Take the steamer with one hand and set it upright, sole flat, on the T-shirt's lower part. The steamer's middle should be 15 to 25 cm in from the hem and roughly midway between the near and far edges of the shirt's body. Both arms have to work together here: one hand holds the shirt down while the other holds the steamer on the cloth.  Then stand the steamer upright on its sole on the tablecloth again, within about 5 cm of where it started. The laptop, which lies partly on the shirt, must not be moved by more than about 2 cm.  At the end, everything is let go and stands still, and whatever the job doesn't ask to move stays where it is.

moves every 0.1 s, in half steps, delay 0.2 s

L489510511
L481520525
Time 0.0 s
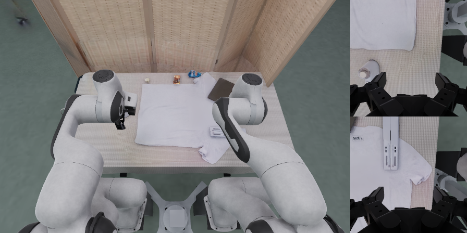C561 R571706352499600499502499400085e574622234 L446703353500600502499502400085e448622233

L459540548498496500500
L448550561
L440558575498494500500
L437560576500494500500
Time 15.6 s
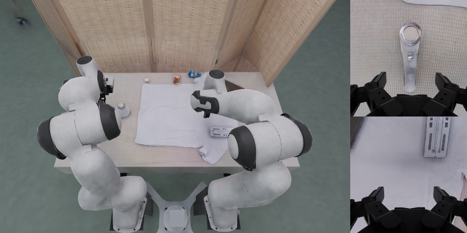C561 R553744392500600500502500400085e570617294 L405738403500600499508499400085e440621304

hold
hold
hold
hold
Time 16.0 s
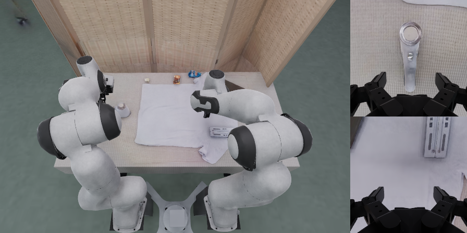C561 R553744392500600500502500400085e570617294 L405738403500600499508499400085e440621304

hold
hold
hold
hold
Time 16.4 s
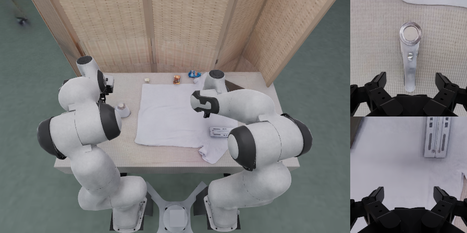C561 R553744392500600500502500400085e570617294 L405738403500600499508499400085e440621304

done
